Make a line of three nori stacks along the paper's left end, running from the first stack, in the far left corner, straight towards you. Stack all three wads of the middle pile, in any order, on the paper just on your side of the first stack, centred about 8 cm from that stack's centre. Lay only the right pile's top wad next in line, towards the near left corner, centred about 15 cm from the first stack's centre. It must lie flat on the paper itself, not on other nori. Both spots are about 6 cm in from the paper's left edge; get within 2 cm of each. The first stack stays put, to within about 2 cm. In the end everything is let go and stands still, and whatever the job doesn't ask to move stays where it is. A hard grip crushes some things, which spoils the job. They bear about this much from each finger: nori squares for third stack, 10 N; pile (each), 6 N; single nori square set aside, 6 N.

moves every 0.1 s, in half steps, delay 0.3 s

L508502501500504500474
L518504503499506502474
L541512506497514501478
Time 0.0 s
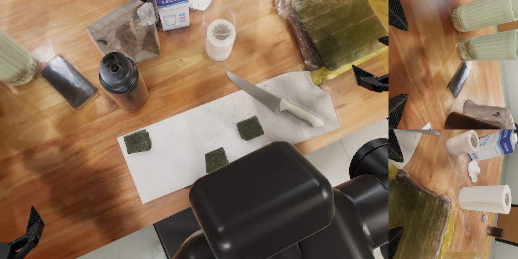C581 R601718336444559558571500570095e615697220 L396718243495558581600501506095e470686144

L561514511497520501490
L585522515495528502500e504460471
L605526519492536503500e499452467
L624532520490542502500
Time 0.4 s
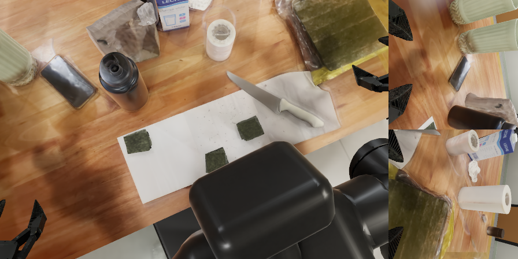C581 R601718336444559558571500570095e615697220 L403719245501559581600503497069e471684142

L631532523492544503500
L635532525492546503500
L638532524492548503500e456468486
L638530524492548503500e441472495
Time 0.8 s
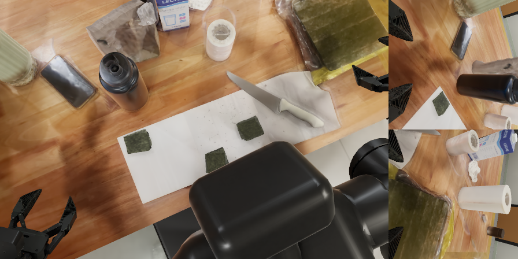C581 R601718336444559558571500570095e615697220 L425724249520563575595505470069e469677138

L638532522492546503500
L638530524492546503500
L638530524492548503500
L637528526492548503500
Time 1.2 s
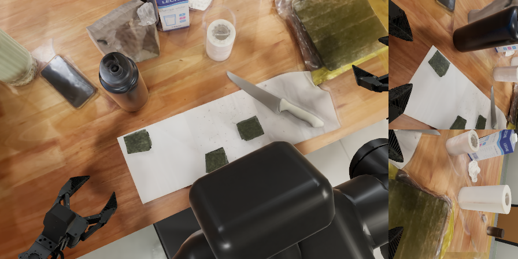C581 R601718336444559558571500570095e615697220 L451731254540568562580506441069e459673138

L635530525492548503500
L632528526494548504500
L631530525496548505500
L615528525497542503500
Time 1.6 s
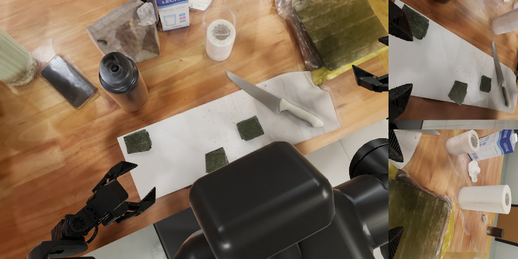C581 R601718336444559558571500570095e615697220 L478738259555573541558503418069e440677149

L601528523497538503500
L578520522498530504500
L561516520499522502500
L538512514500512500500
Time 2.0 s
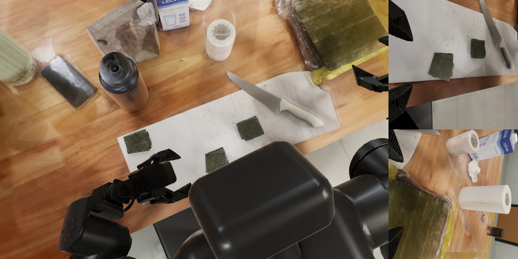C581 R601718336444559558571500570095e615697220 L501745262562576521532500405069e428687171

L523508508
L510502502
L504500500
hold
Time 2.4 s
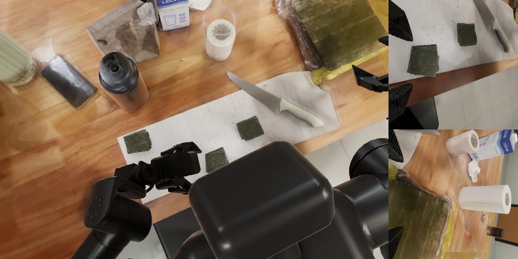C581 R601718336444559558571500570095e615697220 L509748265563577514522500402069e430695182

hold
L507502503
L517504507
L532514511
L544522514
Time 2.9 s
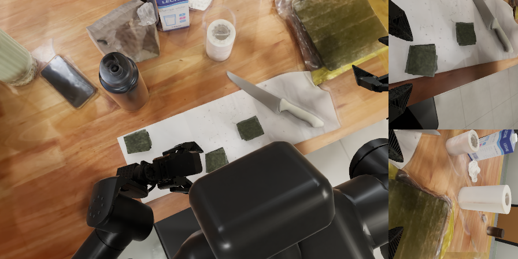C581 R601718336444559558571500570095e615697220 L510748265563577514522500402069e431696183

L535528510498500499495
L521530507500500500495
L507524503500500500495
L503514499500500500495
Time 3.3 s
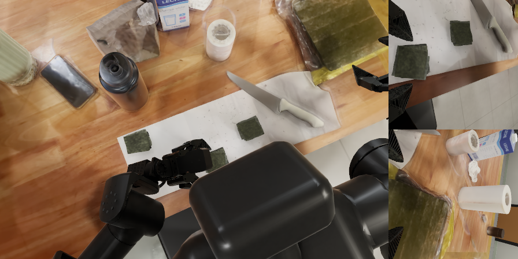C581 R601718336444559558571500570095e615697220 L517751267563576514522500402069e434700186

L501506498
hold
hold
hold
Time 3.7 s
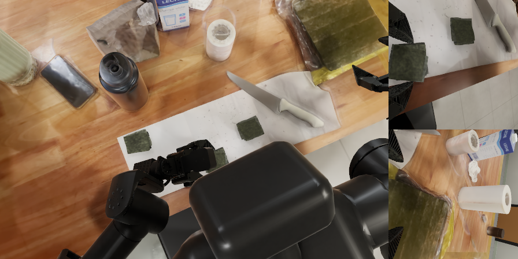C581 R601718336444559558571500570095e615697220 L517755268563577514522500402063e436701187

hold
L500502500500500500495
L500502500500500500495
L500502500500500500495
L500500500500500500495
L500500500500500500495
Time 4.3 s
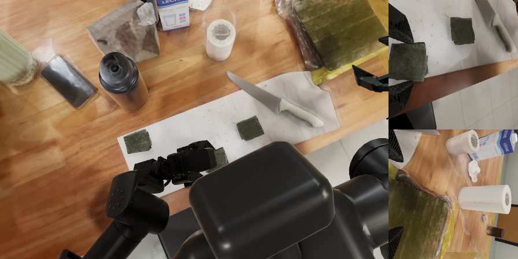C581 R601718336444559558571500570095e615697220 L517755268563577514522500402060e436701186

L500500500500500500495
L500498500500500500495
L500498500500500500495
L500496500500500500495
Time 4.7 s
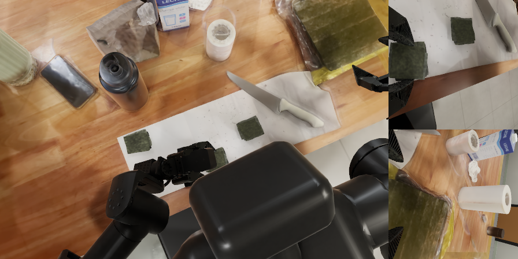C581 R601718336444559558571500570095e615697220 L517755268563577514522500402055e436701186

L500494500500502500509
L497486501
L497480503
L482478501
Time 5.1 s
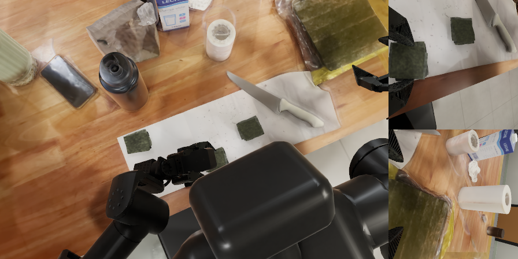C581 R601718336444559558571500570095e615697220 L517755267563577514522500402055e436701187

L470480500
L470488498
L478494500
L490496498
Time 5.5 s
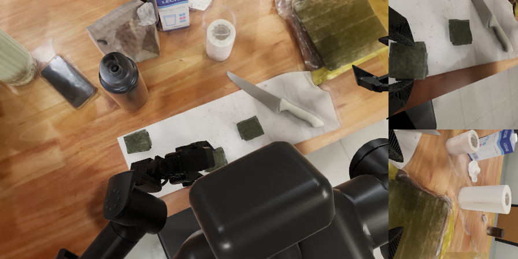C581 R601718336444559558571500570095e615697220 L514751268563577514521500402055e434700186

hold
hold
hold
hold
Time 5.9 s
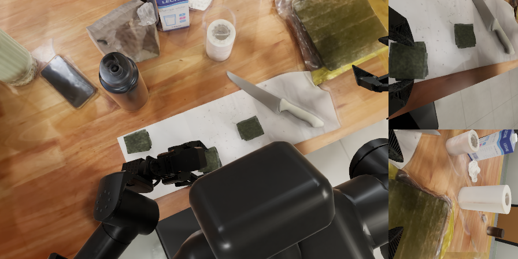C581 R601718336444559558571500570095e615697220 L512750267563577514521501402055e432698185

L494496499498498499500
L487492499
L466488498500494500500
L451484497500492500500
L425488496502488501500
L410490496502486501500
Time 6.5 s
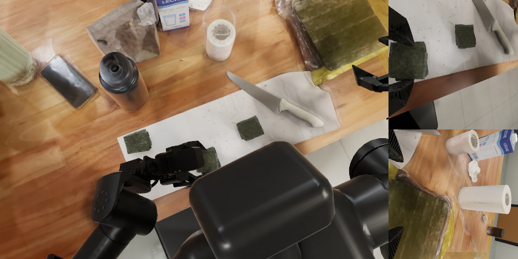C581 R601718336444559558571500570095e615697220 L510749267563576514522500403055e431697184

L389500494499484502500
L379504492499484502500
L384516492498484504500
L399524492498486504500
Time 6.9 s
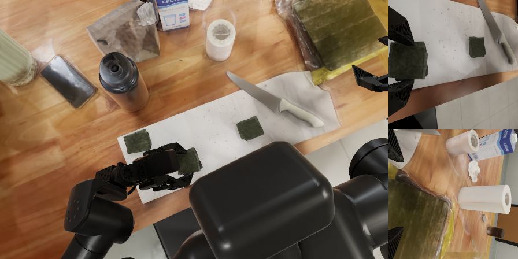C581 R601718336444559558571500570095e615697220 L493746266562575520531500405055e426688174

L433532493499492502500
L455540494
L479532498
L491524501
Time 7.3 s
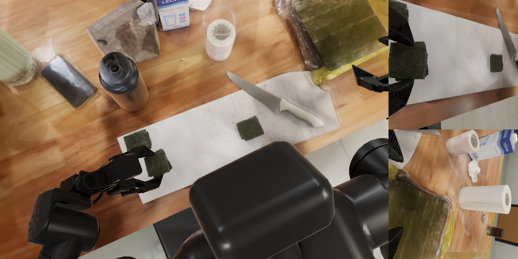C581 R601718336444559558571500570095e615697220 L474749265559576525538500408055e423680167

L501514503
L499510502
L499506502500500500514
L499504502500498500506
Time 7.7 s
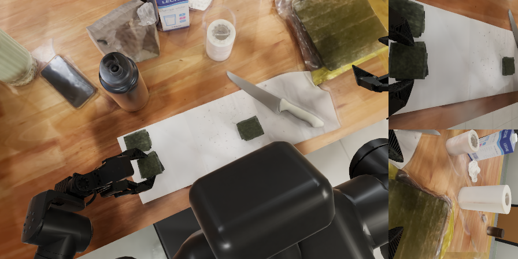C581 R601718336444559558571500570095e615697220 L472754264559577525539500408055e424680166

L501502503
hold
hold
hold
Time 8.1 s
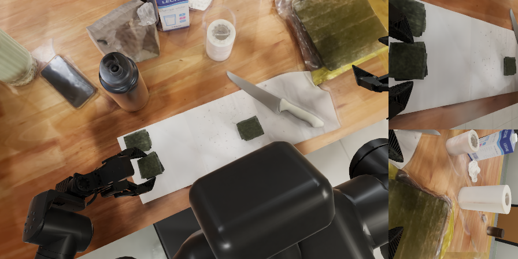C581 R601718336444559558571500570095e615697220 L472755264559577525539500408062e424680166

hold
L499492502
L499484502
L509470504
L517460505
L549462517
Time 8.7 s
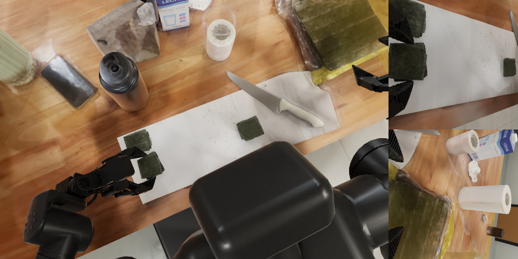C581 R601718336444559558571500570095e615697220 L472754265559577526540500408061e424680166

L574468530
L610478543
L627486550
L639488551503506497500
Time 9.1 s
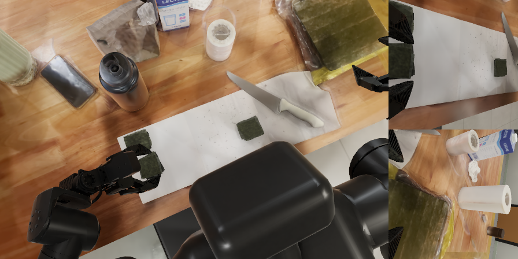C581 R601718336444559558571500570095e615697220 L480748267558577525540499409061e425685171

L639490551503506497500
L636494549
L635500546
L621504543
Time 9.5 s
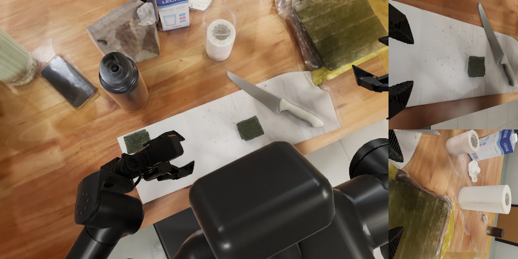C581 R601718336444559558571500570095e615697220 L501747276558577526540500408061e432697185

L608504537
L579506529
L560506521
L536508513
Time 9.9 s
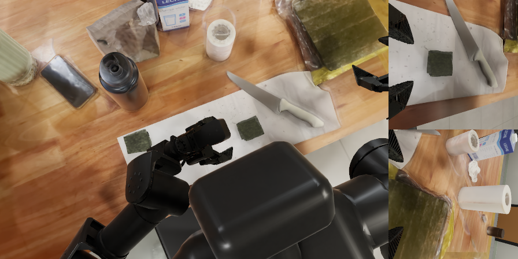C581 R601718336444559558571500570095e615697220 L528747286559577526539500408061e447708204

L523506508
L508504506
hold
hold
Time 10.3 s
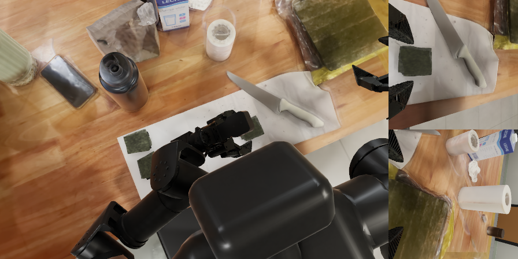C581 R601718336444559558571500570095e615697220 L537748289559576525539500408061e454710211

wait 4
L507504503
L516506504
L517514505500500500495
L517522505500500500495
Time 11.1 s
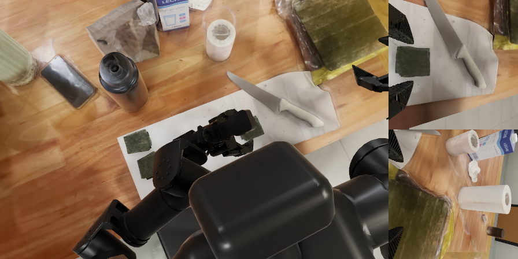C581 R601718336444559558571500570095e615697220 L538749290559577525539500408061e455711212

L510520502498500499495
L505514498498500499495
L501506498500500500495
L503502499500500500495
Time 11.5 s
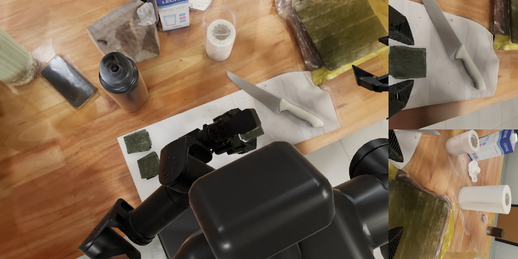C581 R601718336444559558571500570095e615697220 L541752291559577525539500408057e457711213

hold
hold
hold
hold
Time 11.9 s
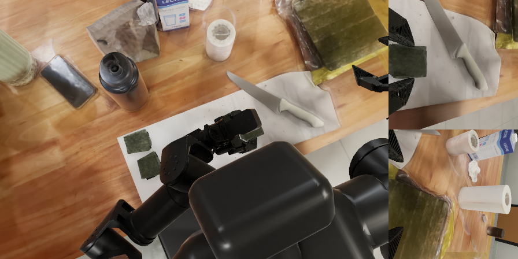C581 R601718336444559558571500570095e615697220 L541752291559577525539500408051e458711212

L500500500500500500495
L500500500500500500495
L500500500500500500495
L500500500500500500495
L500500500500500500495
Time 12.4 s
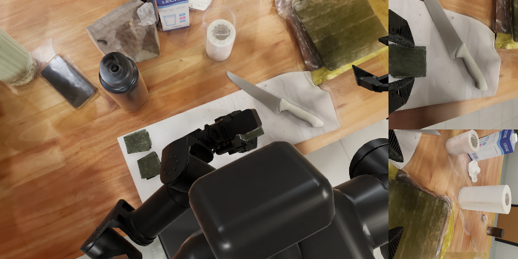C581 R601718336444559558571500570095e615697220 L541752291559577525539500408048e458711212

L500500500500500500495
L500498500500500500495
L500496500500500500495
L500494500500500500495
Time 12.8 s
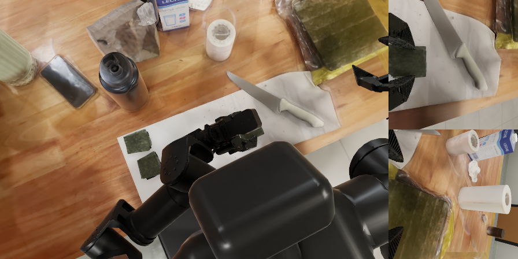C581 R601718336444559558571500570095e615697220 L541752291559577525539500408044e458711212

L500492500501502498509
L499486497
L495482496
L484480491
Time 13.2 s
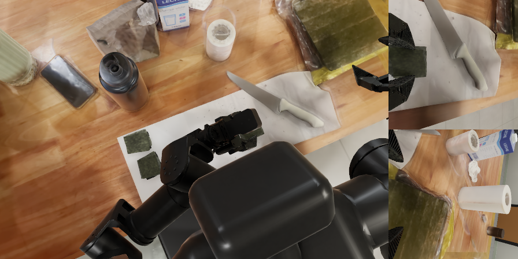C581 R601718336444559558571500570095e615697220 L541752291559577525539500408043e458711213

L474480485
L474488485
L481494490
L490498493
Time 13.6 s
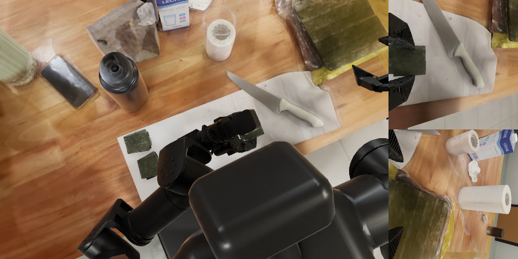C581 R601718336444559558571500570095e615697220 L539748289560576525538500408044e456711212

L496498498
hold
hold
L492498494
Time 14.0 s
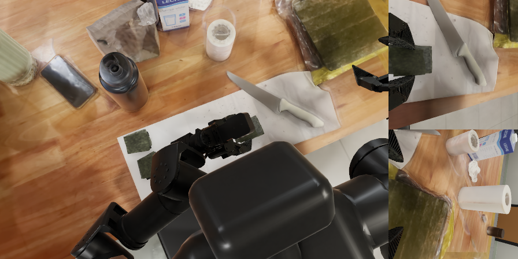C581 R601718336444559558571500570095e615697220 L537747288560576525538500408044e453710210

L485496489
L468494478
L457492469
L435494455
L421494445
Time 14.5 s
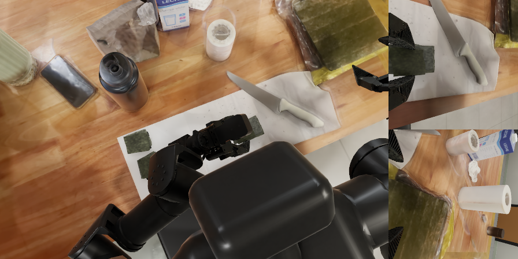C581 R601718336444559558571500570095e615697220 L534747286559576525538500408044e450709207

L405498433
L397500426
L390504422
L390504422
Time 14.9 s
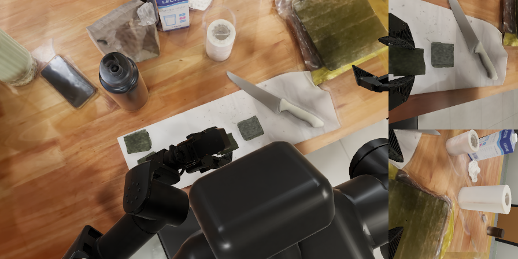C581 R601718336444559558571500570095e615697220 L519745276560576525538501407044e440703192

L390506422
L390508422e467384393
L400516429497496503500e485398413
L411524434495496502500
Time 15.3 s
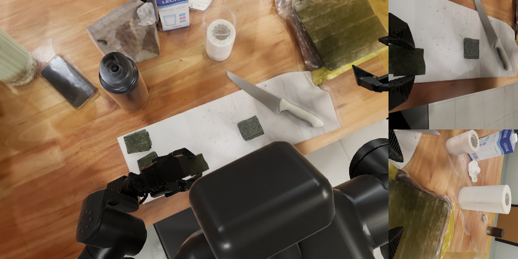C581 R601718336444559558571500570095e615697220 L498745261561575525538501407044e429687169

L437534449
L457542464
L480534481
L492524494
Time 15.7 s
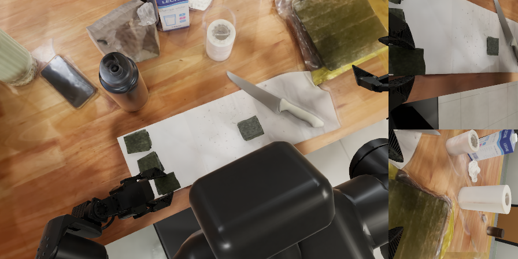C581 R601718336444559558571500570095e615697220 L482748250560576526539501408044e427671155

L500514500
L499510502
L499506502502500501514
L500502500500500500506
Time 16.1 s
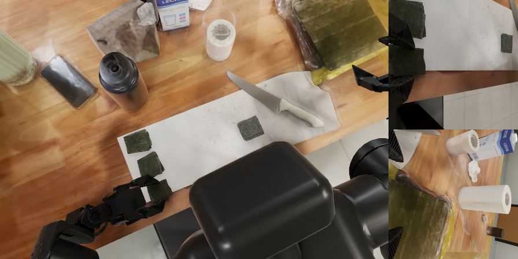C581 R601718336444559558571500570095e615697220 L479753248560576525539499408044e427669153

hold
hold
hold
hold
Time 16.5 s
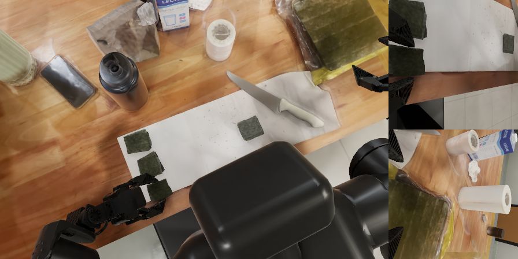C581 R601718336444559558571500570095e615697220 L479754248559576525539500408051e427669154

L500494500
L500486500
L496470500502500501540
L492458499502500501540
L466446492500500500537
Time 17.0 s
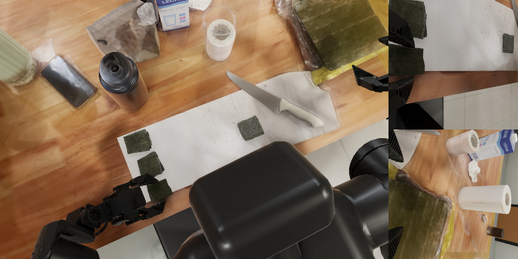C581 R601718336444559558571500570095e615697220 L479753248560576525539499408050e427669153

L443438486500500500519
L416444482501500503508
L406450480
L412464482
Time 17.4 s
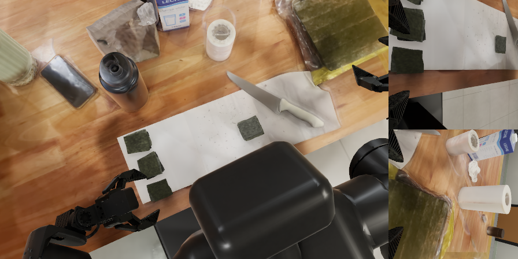C581 R601718336444559558571500570095e615697220 L473743246560576524538499408093e429665149

L425472488
L451482492
L467488495
L486494496
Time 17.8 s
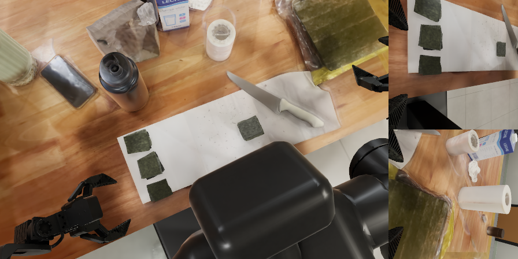C581 R601718336444559558571500570095e615697220 L458734242560576524538499407095e433663145

L494498499
hold
hold
hold
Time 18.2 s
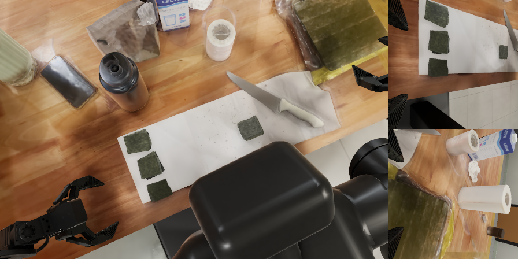C581 R601718336444559558571500570095e615697220 L454733242559577525539500408095e434662144

hold
hold
hold
hold
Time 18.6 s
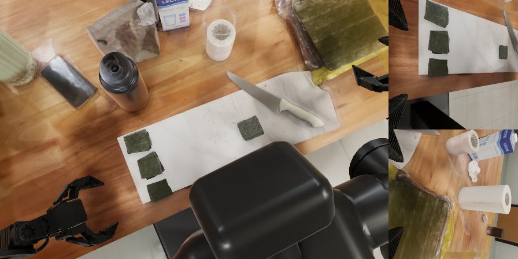C581 R601718336444559558571500570095e615697220 L453733242559577525539500408095e434662144

hold
hold
hold
hold
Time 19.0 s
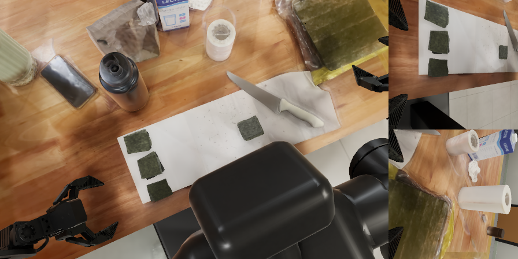C581 R601718336444559558571500570095e615697220 L453733242559577525539500408095e434662144

hold
